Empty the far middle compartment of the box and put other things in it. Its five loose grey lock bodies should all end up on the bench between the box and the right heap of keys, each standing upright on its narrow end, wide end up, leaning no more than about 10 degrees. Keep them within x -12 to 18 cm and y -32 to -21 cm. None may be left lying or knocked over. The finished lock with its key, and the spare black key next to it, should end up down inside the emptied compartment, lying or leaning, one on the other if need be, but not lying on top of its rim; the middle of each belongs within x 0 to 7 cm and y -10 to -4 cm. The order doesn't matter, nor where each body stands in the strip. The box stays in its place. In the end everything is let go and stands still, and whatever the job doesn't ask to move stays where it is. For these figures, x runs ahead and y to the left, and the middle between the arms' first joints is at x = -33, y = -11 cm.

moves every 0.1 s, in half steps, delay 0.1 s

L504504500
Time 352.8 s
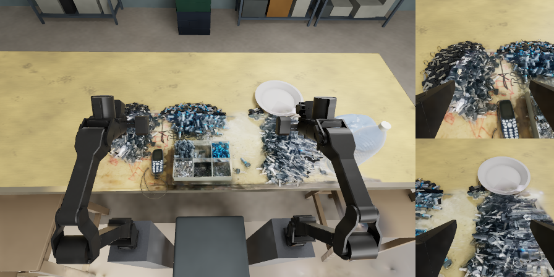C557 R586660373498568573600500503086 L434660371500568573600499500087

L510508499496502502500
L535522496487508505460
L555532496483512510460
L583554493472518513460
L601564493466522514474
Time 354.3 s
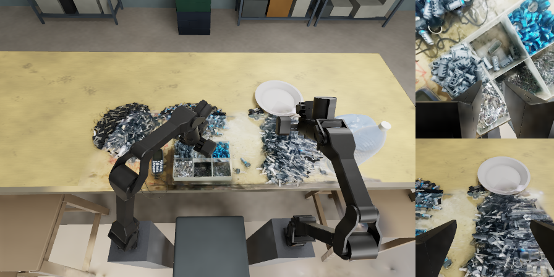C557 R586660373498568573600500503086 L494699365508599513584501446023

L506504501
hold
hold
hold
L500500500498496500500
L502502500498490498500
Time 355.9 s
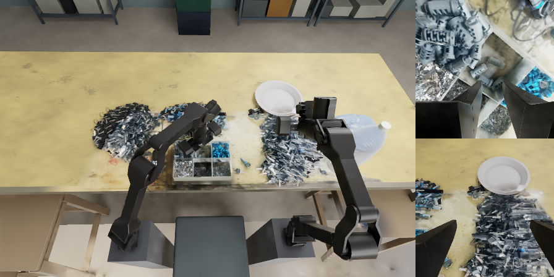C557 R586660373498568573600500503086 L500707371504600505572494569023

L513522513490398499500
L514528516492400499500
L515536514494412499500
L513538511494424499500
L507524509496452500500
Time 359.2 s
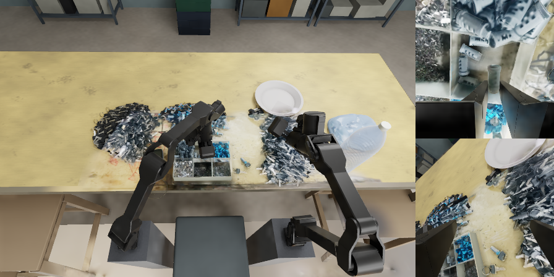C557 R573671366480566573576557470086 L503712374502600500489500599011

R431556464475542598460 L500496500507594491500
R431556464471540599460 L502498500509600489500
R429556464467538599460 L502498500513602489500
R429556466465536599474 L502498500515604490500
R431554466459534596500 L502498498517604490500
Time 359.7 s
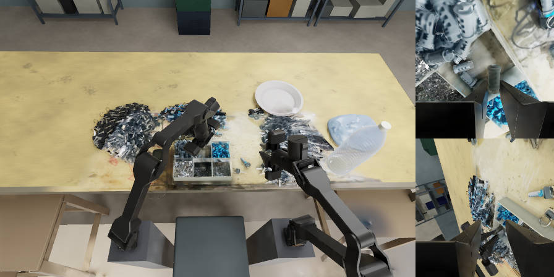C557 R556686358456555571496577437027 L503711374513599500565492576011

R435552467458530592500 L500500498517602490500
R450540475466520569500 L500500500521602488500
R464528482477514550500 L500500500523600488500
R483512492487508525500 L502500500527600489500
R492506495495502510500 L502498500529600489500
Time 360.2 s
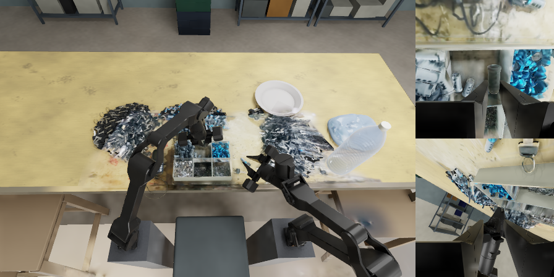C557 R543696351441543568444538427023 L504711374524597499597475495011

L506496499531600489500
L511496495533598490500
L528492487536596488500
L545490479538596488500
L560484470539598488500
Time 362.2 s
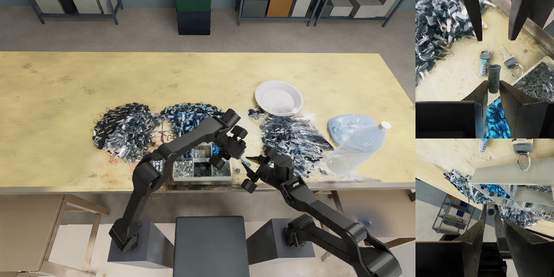C557 R543696351441543568442536427023 L537703359550587499440534428011

R500502502
hold
R497508508
R493512513
R486514519
R481514524
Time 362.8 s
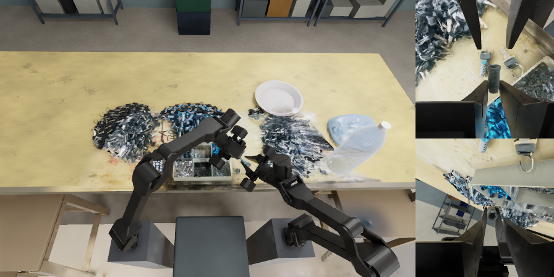C557 R542698353440543568442536427023 L537703359550587499440534428011

R481514524
R484510522
R489508513
R493504507
R498502504500500500485
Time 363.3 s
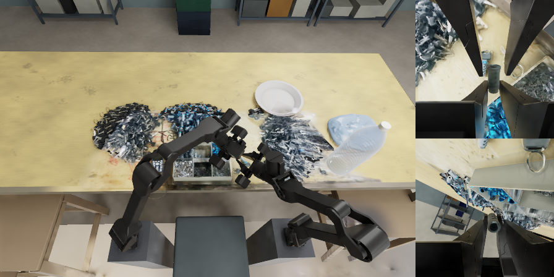C557 R538701357440543568443536427023 L537703359550587499440534428011

R500500504500502500485
R498500502500500500495
hold
hold
hold
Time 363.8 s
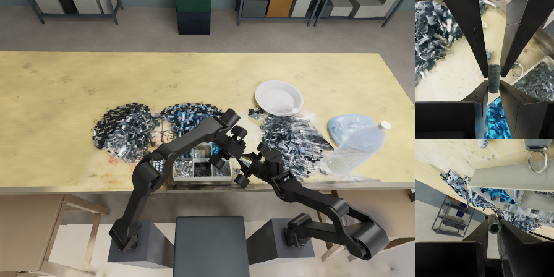C557 R538701358441543568442536427012 L536703359550587499440534428011

R500500500500500500505 L502500500500500500513
L502500500498500500513
L496496500500502502508
L488492501502504502500
L459484510513520513500
L434476515522534524500
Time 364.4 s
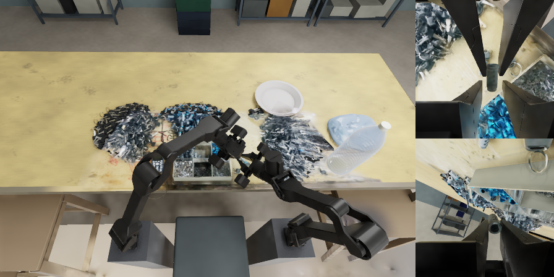C557 R538701358441543568442536427012 L535702359549587498437534430023

R502502504498500498500 L419500520528556537500
R501502506 L417526525530570543500
R511504527488498483500 L417542527525582549495
R521510547480494466500 L415544527521582551495
R534512572469490448500 L417552523513580548500
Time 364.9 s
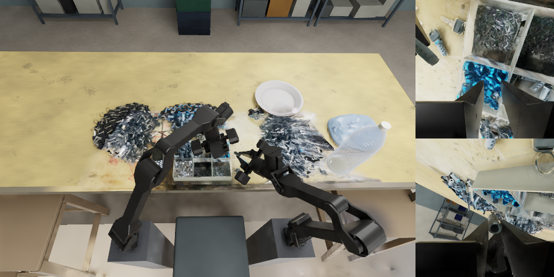C557 R539701361444551565446536424012 L515705365517599499403517483018

R541516589460484439500 L419560521507578545500
R546514597454482437500 L438548515500558534500
R548518598453480437500 L457532511499540524500
R548518596452478441500 L479514506499518512500
R545514589453478447500 L492506499499506506500
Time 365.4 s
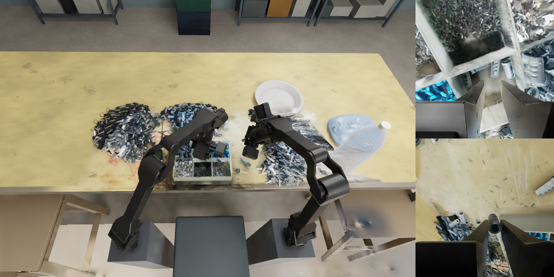C557 R549706383474592531476525406012 L500716369489599501406489534018

R526506553471486467500
R518508536478490478500
R516514536478490480500
R513520526482492484500
R507528509489496493500
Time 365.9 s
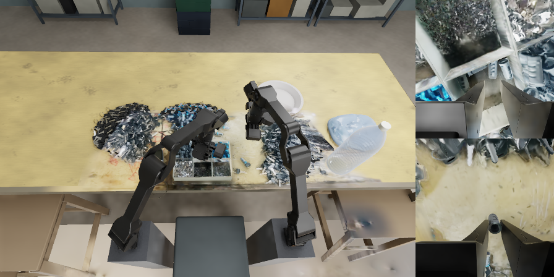C557 R556710396498600503493503400012 L500716369488599501407488535018

R502536504492500497500
R500538500492500497500
R500534498
R500526498496500500500
R500516500
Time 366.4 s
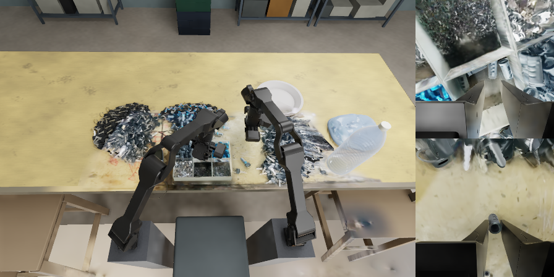C557 R556718397501600497494497400012 L500716369488599501407488535018

R500506500
hold
hold
hold
hold
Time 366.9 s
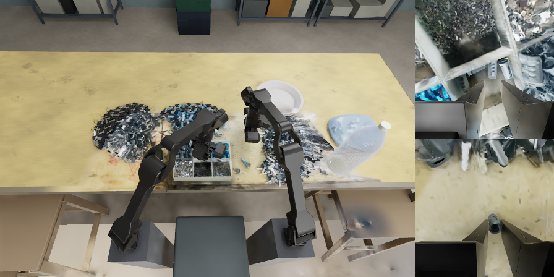C557 R556720396501600496494496400012 L500716369488599501407488535018

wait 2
R500502500
R500508500
R500510500
R500508500
R500508500
R500508502
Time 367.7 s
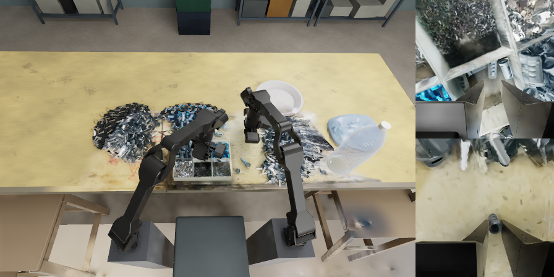C557 R556721396501600496494496400012 L500716369488599501407488535018

R502510500
R500500500
R500500500
hold
hold
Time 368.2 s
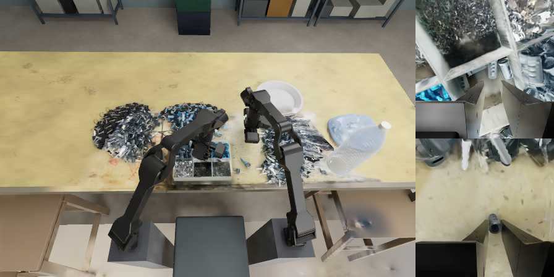C557 R556721397501600496494496400012 L500716369488599501407488535018

hold
R500502498500500500514 L498504502
R500504500500500500512 L498506502500502500500
R502502500500500500507 L498516502
L496528502
R500484500502500500500 L496536500
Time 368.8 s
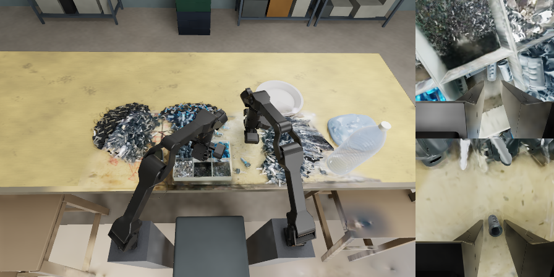C557 R556722397501600496494496400023 L499718369488599501407488535018

R500472500504500500500 L498534502
R500458502508500503500 L498524500
R500450502508500503500 L500512500
R500462500 L500504500
R500478500
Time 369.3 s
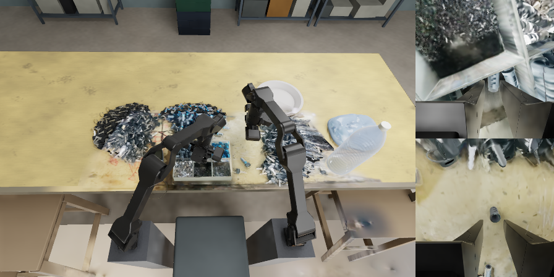C557 R556714397499600501494501400023 L498724369488599501407488535018

R500494500 L498502500500502500490
L498502500498500500490
hold
hold
hold
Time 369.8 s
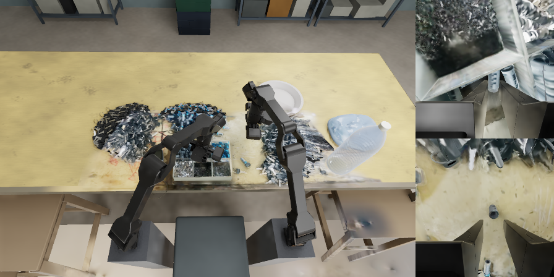C557 R556712397499600501494501400023 L498724369488599501407488536011

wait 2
R499498492506502505500 L502494498
R494496485509502507500 L502488500
R486490462522510520500 L504470500
R488490466518508518500 L502476502
R483486448525512529500 L504466502
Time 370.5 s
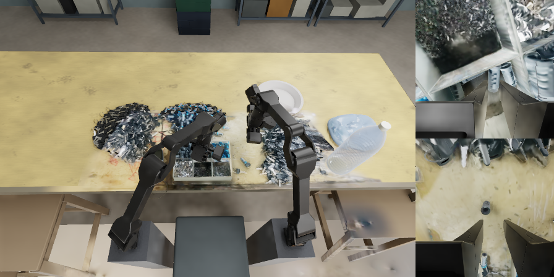C557 R555711393491599510489509401023 L498721369487599501407488536011

R474474423539516544500 L516452500501488492500
R481484438532512536500 L516460498503488492500
R475478431534514540500 L523458496501482488500
R470470406542518555500 L547466489499454474500
R464470385551520570500 L572466482497428457500
